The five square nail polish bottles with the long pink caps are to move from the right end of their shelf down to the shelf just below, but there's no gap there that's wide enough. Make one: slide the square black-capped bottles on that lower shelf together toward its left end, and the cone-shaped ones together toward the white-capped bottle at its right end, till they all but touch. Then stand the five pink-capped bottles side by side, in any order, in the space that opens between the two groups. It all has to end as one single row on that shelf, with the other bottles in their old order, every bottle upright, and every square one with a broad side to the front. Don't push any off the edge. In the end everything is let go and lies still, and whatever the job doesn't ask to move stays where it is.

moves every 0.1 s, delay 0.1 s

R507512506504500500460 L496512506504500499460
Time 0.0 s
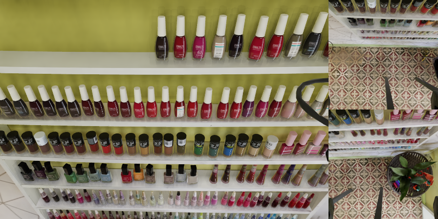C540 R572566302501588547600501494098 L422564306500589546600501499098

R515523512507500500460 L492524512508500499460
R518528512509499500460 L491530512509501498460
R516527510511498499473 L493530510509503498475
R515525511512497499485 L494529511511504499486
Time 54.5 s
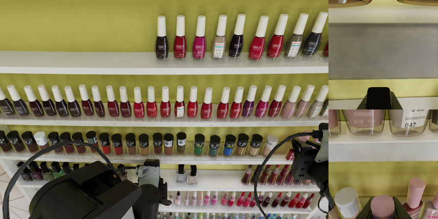C540 R583605345502516599600498499017 L488646357506516599600499494016

R486523485498509504490 L476504495499505503504
R486530490496508505490 L482503495499505502500
R483532490496508504490 L482502496499504502490
R479529488497508503490 L481503496499504502490
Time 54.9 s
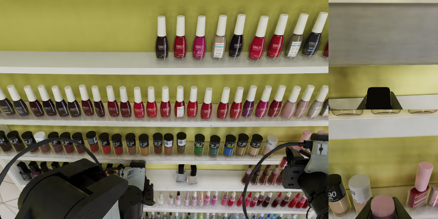C540 R578609342507516599600499493017 L479647357506516599600500494016

R475532490496504503490 L480504497498503502504
R476538493494501502490 L481505497498502502500
R485532494494501502490 L488504496498502502490
R483531493495501502490 L498503495498502501514
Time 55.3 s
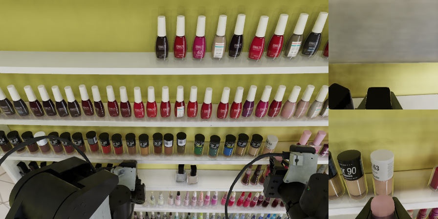C540 R570618341508519598600500492017 L474647357507516598600500493016

R479530493497502502490 L503502497499501501515
R477535491495502502490 L501490487499499500511
R480536490494503502490 L497478478500496499500
R485528491496504502490 L496469474501495497500
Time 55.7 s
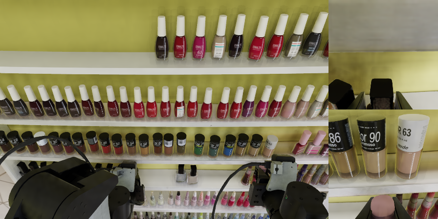C540 R563627341506522597600500494017 L473649355507518598600501493029

R483530491496504501490 L502465477503491496500
R480532492496503501490 L505474477503486497500
R482527500498503501490 L515493483501490499506
R485517509500504502490 L521503491500494501506
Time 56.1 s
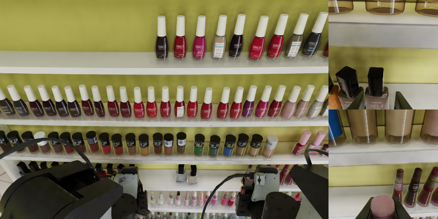C540 R557638340506527596600499494017 L476644347500519598600499500030

R490507513503504502490 L521506500500497501500
R494502507503503502490 L526506501501496501500
R498502501501503501490 L530505500501495501500
R498499498 L534500500503494500500
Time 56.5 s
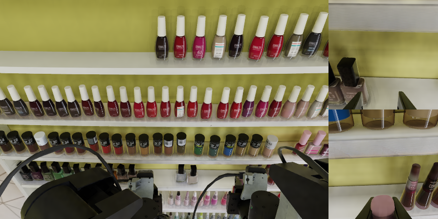C540 R554641343507526596600499493017 L484646347497519598600501502034

R498498499 L534498501503493499500
R497499498 L531499501503492500500
R497499498 L529499500503492499500
R498499499 L518498499503493499500
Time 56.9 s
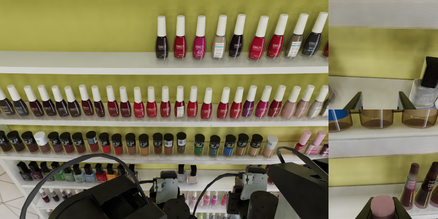C540 R554641343508526596600499492017 L499647347493517598600501507034

L514499499502493500500
L513500500502494500500
L515500500502495500500
L514500499501496500500
